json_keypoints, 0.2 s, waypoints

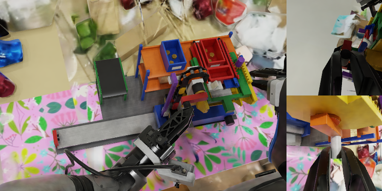R 283 -198 105, 59 58 -56, 71 -4 71, 13. L 203 4 197, 46 -86 23, -1 -27 -96, 12. Camera 20 194 715, 40 -21 -89, -28 -95 10
{"right": {"points": [211.3, -267.0, 172.4, 271.1, -197.2, 93.5, 294.2, -198.7, 116.5]}, "left": {"points": [148.0, 107.2, 168.8, 202.5, -0.1, 181.4, 203.0, 8.6, 212.4]}}

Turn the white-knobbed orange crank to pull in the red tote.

{"right": {"points": [210.8, -266.5, 192.7, 273.3, -195.8, 117.4, 292.5, -197.3, 136.9]}, "left": {"points": [148.0, 107.2, 168.5, 202.6, 0.6, 184.2, 203.0, 8.0, 210.0]}}
